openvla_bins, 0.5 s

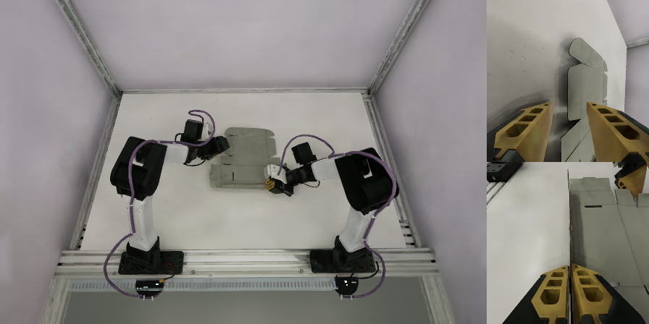R 91 92 1018, -78 34 52, -3 -86 51, 1. L -83 -54 1091, 59 -5 80, 74 -37 -57, 46. Camera 955, 0 -49 -87

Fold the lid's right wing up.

128 129 129 127 129 128 0 141 135 129 124 129 128 130
